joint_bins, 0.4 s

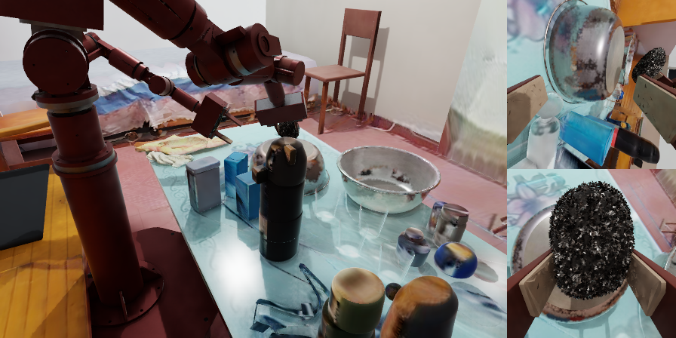R joints 152 -104 -129 -30 27 43 -32, 526 21 180, 46 36 -81, 81 -53 23, 51. L joints 71 78 -40 -65 -39 2 -67, 403 179 130, 64 -60 -49, 36 -33 87, 74. Camera 8 -832 590, 37 79 -49, 91 -42 0

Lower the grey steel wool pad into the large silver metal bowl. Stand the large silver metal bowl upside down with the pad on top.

129 126 128 134 130 124 126 48 131 129 123 123 131 133 129 255
